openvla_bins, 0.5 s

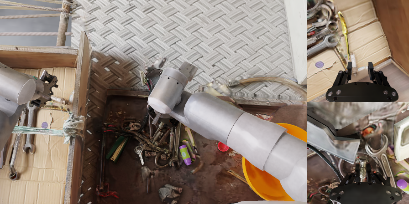R 29 55 1007, 0 31 95, 87 48 -15, 13. L -277 -28 952, 2 3 100, 44 -90 2, 32. Camera 988, 0 -31 -95

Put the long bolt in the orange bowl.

128 128 128 128 128 128 0 129 109 82 164 137 143 123
